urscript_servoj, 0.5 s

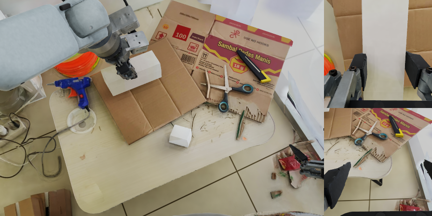R joints -107 81 72 135 13 -35 -47, 302 -321 172, 78 26 -57, 28 -96 -4, 92. L joints 138 67 -78 -75 -75 33 32, 563 71 102, 7 -24 -97, -96 -27 0, 42. Camera 131 47 982, 34 -4 -94, -13 -99 0
servoj([-1.8595, 1.4068, 1.2573, 2.3568, 0.2230, -0.6032, -0.8202]) # right
rq_move(0) # right
servoj([2.4041, 1.1731, -1.3611, -1.3010, -1.3122, 0.5742, 0.5544]) # left
rq_move(139) # left

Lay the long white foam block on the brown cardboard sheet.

servoj([2.4331, 1.2357, -1.2900, -1.2366, -1.3883, 0.5155, 0.5173]) # left
rq_move(255) # left
